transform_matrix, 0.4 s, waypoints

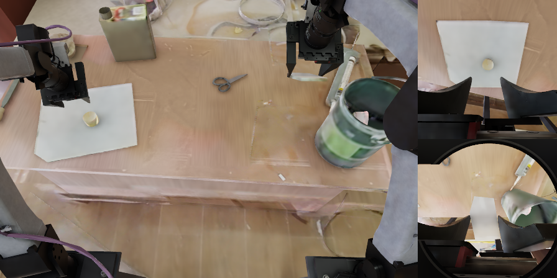R 454 -219 261, 32 -3 -95, -5 -100 2, 72. L 454 418 131, 47 11 -88, 24 -97 0, 72. Camera -28 3 759, 49 2 -87, 2 -100 -1
right matrix: 0.946 -0.048 0.321 0.454 -0.039 -0.999 -0.034 -0.219 0.322 0.019 -0.947 0.261; gripper: 0.072
left matrix: 0.852 0.236 0.467 0.454 0.207 -0.972 0.114 0.418 0.481 -0.001 -0.877 0.131; gripper: 0.072

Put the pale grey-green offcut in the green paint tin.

right matrix: 0.893 -0.224 0.389 0.417 -0.197 -0.974 -0.107 -0.342 0.403 0.019 -0.915 0.317; gripper: 0.048
left matrix: 0.852 0.236 0.468 0.455 0.206 -0.972 0.114 0.418 0.481 -0.001 -0.877 0.131
